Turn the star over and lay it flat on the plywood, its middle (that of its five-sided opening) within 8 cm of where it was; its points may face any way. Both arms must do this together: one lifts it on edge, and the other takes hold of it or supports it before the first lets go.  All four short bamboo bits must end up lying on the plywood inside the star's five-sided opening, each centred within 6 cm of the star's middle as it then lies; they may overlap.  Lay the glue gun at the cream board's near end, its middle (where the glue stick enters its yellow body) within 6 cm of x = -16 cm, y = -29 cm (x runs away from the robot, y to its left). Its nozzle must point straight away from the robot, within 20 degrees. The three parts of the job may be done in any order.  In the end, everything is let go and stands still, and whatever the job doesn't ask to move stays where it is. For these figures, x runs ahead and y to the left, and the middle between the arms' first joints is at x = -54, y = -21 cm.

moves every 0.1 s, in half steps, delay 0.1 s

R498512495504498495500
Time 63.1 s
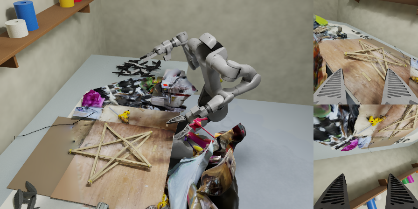C534 R472718719412534466523468408119e572755773 L524774583415541468455472585119e668725655

R496522488507494492500
R489550477517488483460
R484570469524482475460e486408597
R480592455532472469470e457372612
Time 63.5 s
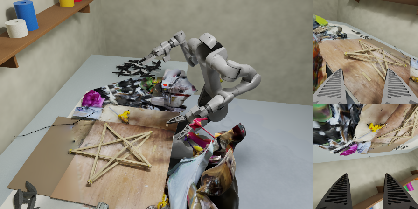C534 R470725715419546463527474407075e567746782 L524774583415541468455472585119e668725655

R481616440537466462495
R475620435542466466500
R466612435541466475500
R464598436538468484500e375378504
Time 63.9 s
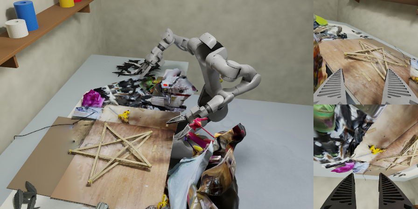C534 R467747704440570462542487410070e553725794 L524774583415541468455472585119e668725655

R460586441537472492500e384380486
R470578449532476495500
R471554457524480498500
R457510465514486507500
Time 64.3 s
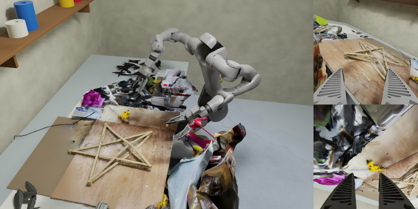C534 R464768694454583469558502418070e532708792 L524774583415541468455472585119e668725655

R454498464512486509500e414528456
R454502456514484507500e405562434
R451506446516480508500e398574416
R447520423519472505500e386580386
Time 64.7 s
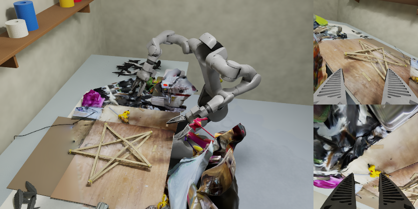C534 R461775693456586474561507421070e523713786 L524774583415541468455472585119e668725655

R442528409524466504500e380570367
R441532404524464504500e390546364
R442528409522466504500e408522377
R451510435513478505500
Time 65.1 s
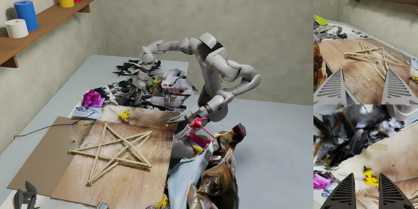C534 R455787682463591481574517435070e507725769 L524774583415541468455472585119e668725655

R467504462507488505500
R485504484504494501500
R494500494e492488497
R496498499e496486505
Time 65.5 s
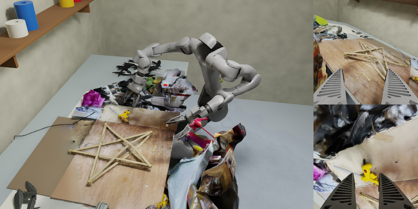C534 R450790676464592483579520442070e500726758 L524774583415541468455472585119e668725655

R494492500
R496496501
hold
hold
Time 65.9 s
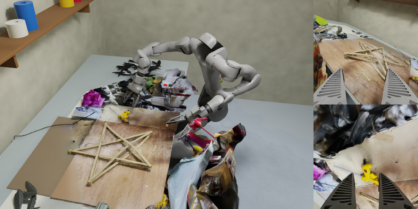C534 R450789676463591483579521443070e500725758 L524774583415541468455472585119e668725655

R492510497500502500500
R489522496
R484550492498504499500
R480572491497504497500e510522495
R489578490e508514496
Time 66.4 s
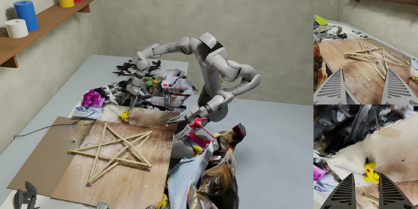C534 R445798674463591483578521441070e501728757 L524774583415541468455472585119e668725655

R482558491499504497500
R486532493
R500526494
R503516497501500498460e495488507
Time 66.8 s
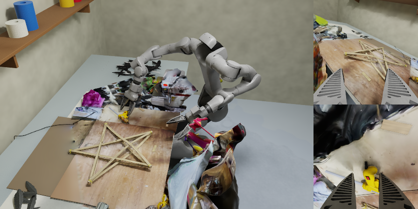C534 R442804673462591483577520439070e502729756 L524774583415541468455472585119e668725655

R506510500501500498460e495484509
R500500500500500500460
R500500500500500500466
R502502501500500500467
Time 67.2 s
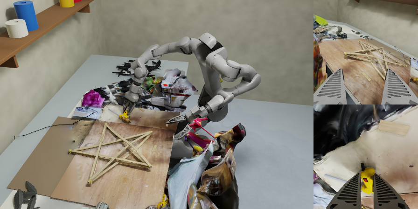C534 R443806673464592483577519439034e501728756 L524774583415541468455472585119e668725655

R502502501500500500467
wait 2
R500492500
R500484500
R505470498500504500490
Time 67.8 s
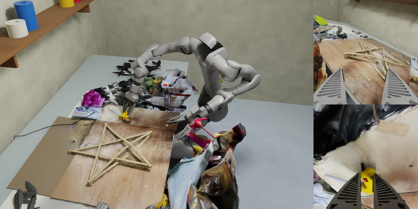C534 R444805672464592483577519439034e500727756 L524774583415541468455472585119e668725655

R508460495501508498490e480460503
R516458485501516498490e474456495
R508446477499526502490
R523464466500534500490
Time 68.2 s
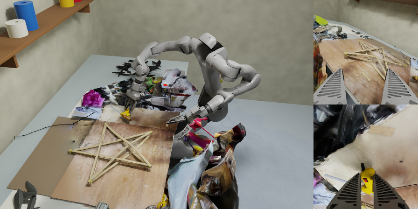C534 R447798671464592488570518431034e496720755 L524774583415541468455472585119e668725655

R540484461499538497490
R532476454497540501490
R518464451498540506490
R519462447497542508490
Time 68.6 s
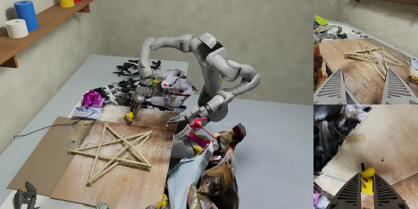C534 R458801666466594500548518414034e490707747 L524774583415541468455472585119e668725655

R526466446497542508490
R537476445499544508490e474408389
R545482446501546509490e485422371
R543484445499550508490
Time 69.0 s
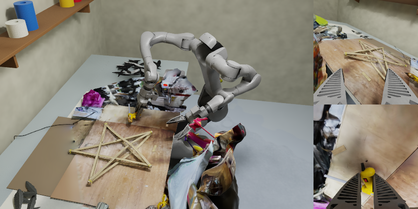C534 R466798659466593511521519404034e484692732 L524774583415541468455472585119e668725655

R547492453498554506490
R547498470499558504490e517480394
R542498477499558502490e521488408
R533500484499560502490
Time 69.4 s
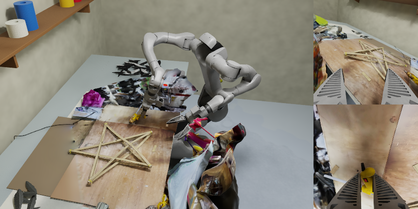C534 R476797652472593525476519405034e486687709 L524774583415541468455472585119e668725655

R532502488498560499490
R541508498501562498490
R541508498503562499490
R538512495502556501490
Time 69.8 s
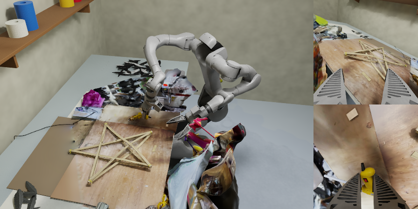C534 R481797651483593534442518420034e489689699 L524774583415541468455472585119e668725655

R536516496504552501490
R532526499504542499490
R524532498504530499490
R518534502503518499490e517514476
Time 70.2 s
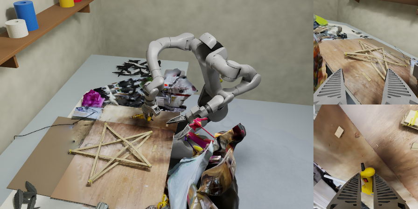C534 R486801651495592539418518446034e494694690 L524774583415541468455472585119e668725655

R514532503503508499490e513504481
R501516496
R502508494
R503506499499500497523
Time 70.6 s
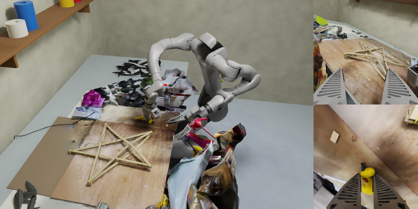C534 R487805651496591540416519449034e496696688 L524774583415541468455472585119e668725655

R504504499499500497523e503478491
R504502501501500498522e503478491
R500500500500500500506
R500500500
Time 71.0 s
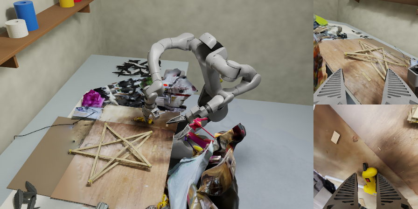C534 R488806652497591541416520450054e496695687 L524774583415541468455472585119e668725655

R504516506
R503514503
R504508501
R502508501
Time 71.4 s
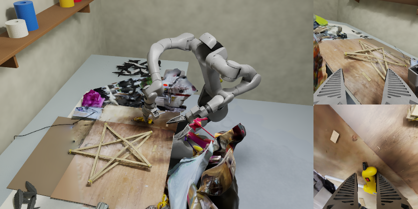C534 R488806652498591540416520450054e495695688 L524774583415541468455472585119e668725655

R502508501
R503500497
R503492492
R499470485500496500500
R494450476e509444480
R479442465494486504493e510428484
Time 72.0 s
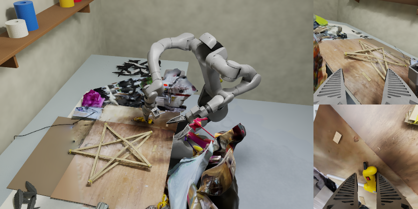C534 R488803651498591541416521450054e496692687 L524774583415541468455472585119e668725655

R462436452490476509493
R455448448488462510500
R445460440485452512500
R440470436484446515500
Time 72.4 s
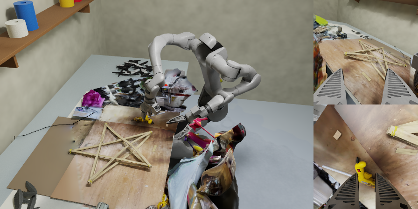C534 R481793642485593533427512433047e497680687 L524774583415541468455472585119e668725655

R437474433483442517500e494446521
R446482432488440517500e498456516
R448484432493440519500
R463494427498440516500
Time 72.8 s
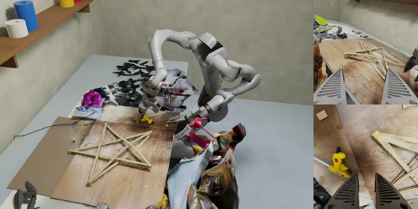C534 R469789628464592513459497409047e496672690 L524774583415541468455472585119e668725655

R470502423501440515500
R479508422503440516500e502508494
R484508422504440518500e500516494
R493518438505450515500
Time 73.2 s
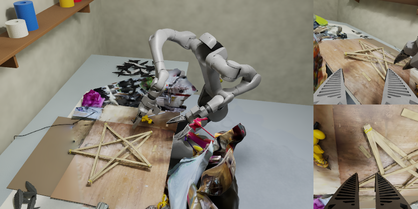C534 R461788609449586492507495400047e497670689 L524774583415541468455472585119e668725655

R498518448506458513500
R498512463505470510500
R501508475504482506500e496520501
R498502487501492503500e492520505
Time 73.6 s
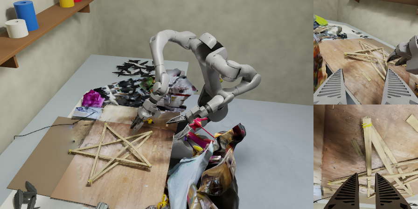C534 R460790602445582484528499404047e497672688 L524774583415541468455472585119e668725655

R504508499
R506506502
R504504499
hold
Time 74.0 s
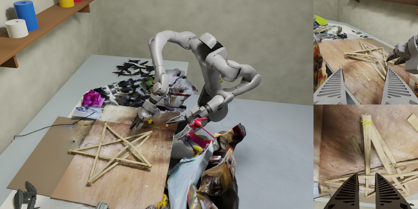C534 R460790601445582483529500404047e496674688 L524774583415541468455472585119e668725655

hold
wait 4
R496512499
R492524499
R485544499
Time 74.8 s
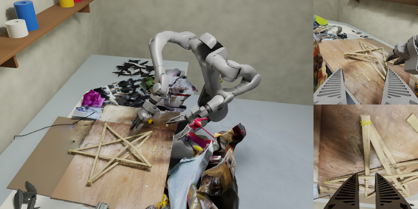C534 R460791601445582483529499404047e496676688 L524774583415541468455472585119e668725655

R482560496e490566503
R484558496e492572505
R489556502
R493536502
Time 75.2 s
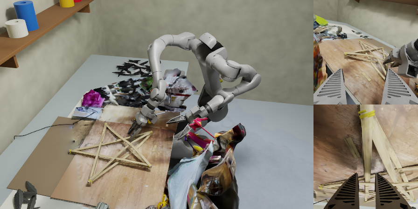C534 R456801599445582483529500404047e495685688 L524774583415541468455472585119e668725655

R496524501
R498512499502498501460e498520506
R500506500502498501460e495514507
R502506505501500498471
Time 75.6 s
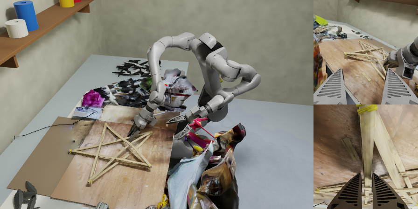C534 R455804599445582483530500405023e495690688 L524774583415541468455472585119e668725655

R501504504501500498484
R501504503501500498485
R504502501501500498485
R504502501500500500485
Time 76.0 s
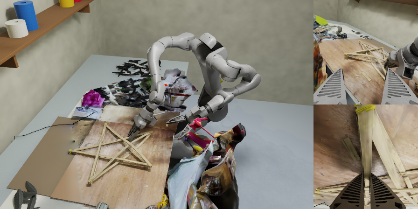C534 R455804599445582483530500405015e495691689 L524774583415541468455472585119e668725655

hold
hold
hold
hold
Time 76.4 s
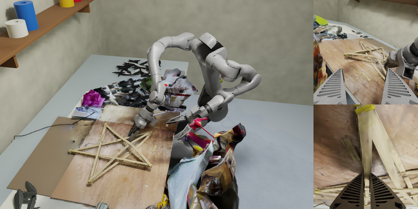C534 R455804599445582483530500405015e494690690 L524774583415541468455472585119e669724654

R500494500
R500486500
R499464504494500498490 Le521494465
R496444505489498496490 Le525492454
R483414507473498492490e455452594
R479394511461496490490e450452633
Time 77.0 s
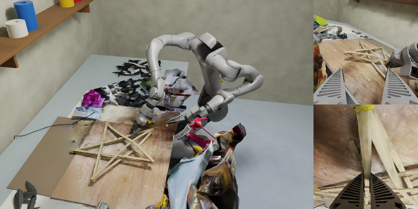C534 R458797601450583475532491406016e490684700 L524773583414541468455472585119e672723650

R473382522450496486490 L499496504502502505500e525486454
R472374524442496483490 L494492511503504510500e531480443
R471372521437496481490 L485482529507512517460
R474382525437496479490e521534695 L479472539511516528460
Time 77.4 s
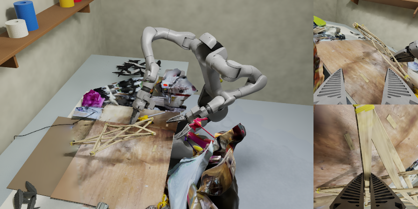C534 R458775603464573442533452419016e486681731 L522771586410535473461467586099e674722645

R483396524441496476490e538558671 L475460546516522538460
R487410523439496474490 L470454553520526544474e504518448
R492428521442494473490 L465448555522528546483e495540437
R493436519442494473490 L462448557520530545500
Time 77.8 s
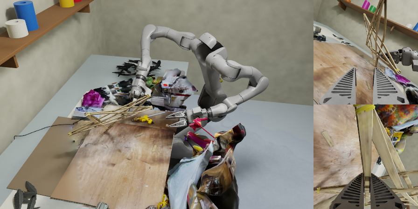C534 R458756606480548414524418449015e492690759 L516762598401509494490448585047e673726639

R494452517444494471490 L458448551521532542500
R499466515445494469490e525576524 L454448545522532540500
R504482512452494474490e515574505 L439458527526526529500
R507504515462496476490 L424466511531524515500
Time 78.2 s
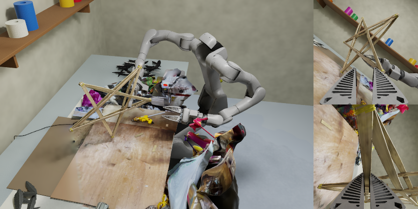C534 R459745608490517402510402482013e497700766 L509753608402484513520438576047e667737629

R507508509476496483490 L404472489535518502500
R504500501483496489490 L388482468538512490500
R501498498491498497490 L379486458538510482500
L377488453540508478500
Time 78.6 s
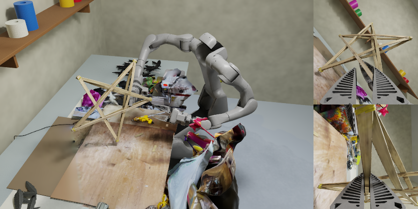C534 R460746610494501400499400499013e497708765 L490749605404480518527420554047e652752618

R498496499 L377488453538506478500
R496494499 L377488453537506479500
R496494499 L377486451537504479500e363542461
R496496499 L378486449537502479500e362530465
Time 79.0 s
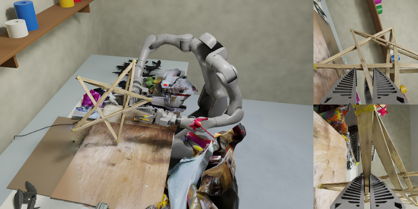C534 R460746610494501400499400500013e497709764 L466748597402490518515405527047e630762608

L397482456534500483500
L414486462529500485500
L441490470519500490500
L461494477513500492500
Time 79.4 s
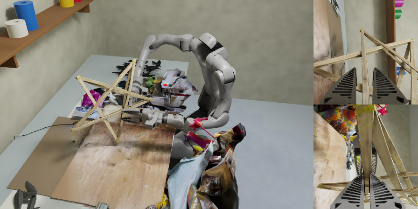C534 R460746610494500400499400500013e497709764 L447746590401497517504400505047e609766604

L482500485506500494500
L495502490
L502506494
L502508494
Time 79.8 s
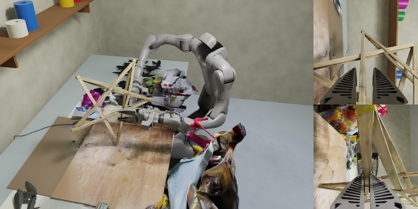C534 R460746610494500400499400500013e497709764 L443745588401498517502400501047e604766602

L502506494
L503506492
L502504494
L501504496
hold
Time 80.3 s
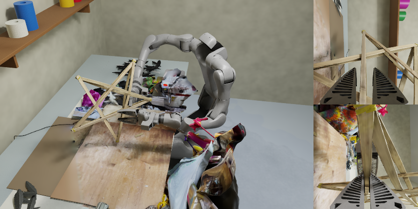C534 R460746610494500400499400500013e497709764 L443746588401499517501400501047e604766601

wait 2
L492502504498498499500
L482502508496494499500
L464500517495494496500
L453498519495492496500
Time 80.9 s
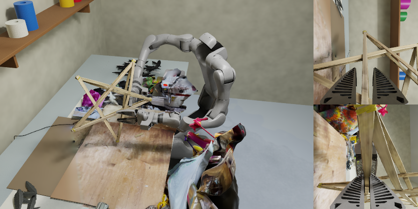C534 R460746610494500400499400500013e497709764 L440747589401501515499400502047e602766603

L452496515497494497500
L456496510
L469498504
L480498503
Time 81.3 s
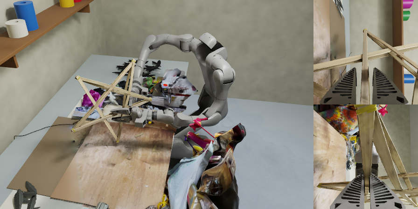C534 R460746610494500400499400500013e497709764 L432747591401504512497400504047e596766604

L491498501497498501460
L496498501497500501460
L499498502500500500472
L499498504500500500480
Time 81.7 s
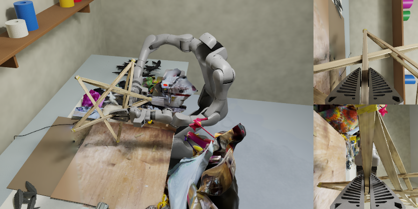C534 R460746609494500400499400500013e497709764 L430747591401503511497400504021e594766604

L499498504500500500480
L501496503499500502481
L501496503
L499498504
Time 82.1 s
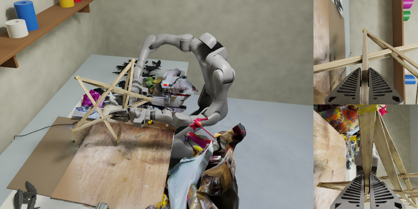C534 R460746609494500400500400500013e497709764 L430747591401503511497400504021e594766604

L499498504
hold
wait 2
R502500501501500498536
R502500501501500498536
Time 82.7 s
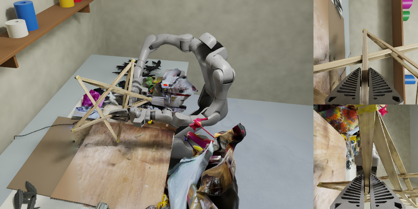C534 R459746610493500400499400500016e497709764 L430747591401503510497400504021e594766604

R502502511500500500529
R498500523500500500506 L501500496
R496504547503500499500 L501500496
R493508566503500497500 L501502496
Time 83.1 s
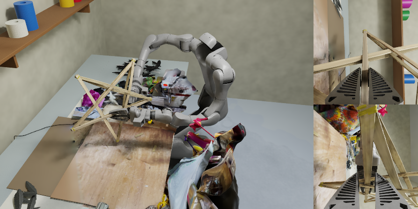C534 R459746612493501400499400499047e499708766 L430747592401503511498400504021e594766605

R490524579510498489478 L501502496
R491540584518498481478
R494562575528500470490e528494534 L503506492495500496490
R501576562534500464500e522498523 L505508487490500492490
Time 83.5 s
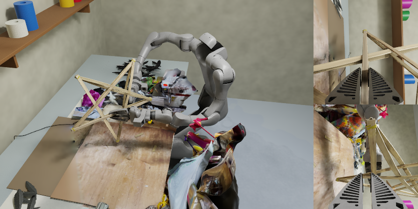C534 R459753627496511401489401489023e503706773 L430747591401504511497400505021e594766604

R511588557538502459500 L510512472480498484490
R515592552541502457500 L514514461471498479490
R513584552542504460500 L519524443461496473490
R514582550543508463500 L522534434453496466490
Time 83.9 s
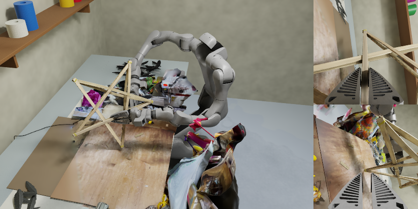C534 R461772638502539408460416463024e505704776 L433752585402518508484403519021e593764598

R514572562545508465500 L522544434450496463490
R518560573545508465500e501488504 L519550435449498464490
R518542590546508468500e505486508 L519562435450498463490
R521534606548508466500 L519572435450496461490
